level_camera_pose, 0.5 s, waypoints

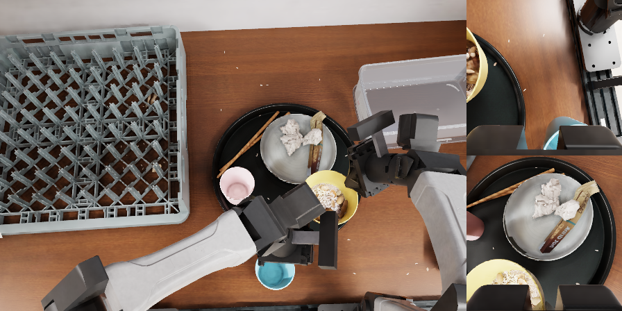R 235 793 240, -44 83 35, 84 23 50, 2. L 70 791 99, 39 91 -12, -14 -7 -99, 5. Camera 902, -2 93 36, 100 2 0
R559698310456583535584523550002 L517698275539591488486493401005

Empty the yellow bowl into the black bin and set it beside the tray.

R558694310454581536582524552000 L518696275542590489487494401000
